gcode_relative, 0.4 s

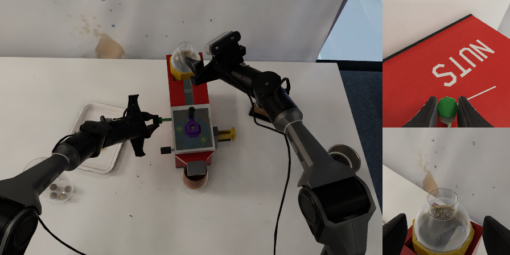R 536 -40 297, 72 62 -30, 65 -76 0, 69. L 427 89 142, 59 -52 -62, 76 10 65, 19. Camera -5 -18 854, 50 0 -86, 2 -100 1

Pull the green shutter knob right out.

T1 G91 G1 X0.9 Y0.0 Z-0.6 A0.0 B0.0 C-0.2 S70.4
T2 G91 G1 X-0.1 Y-1.1 Z-0.2 A0.3 B0.0 C0.1 S42.0
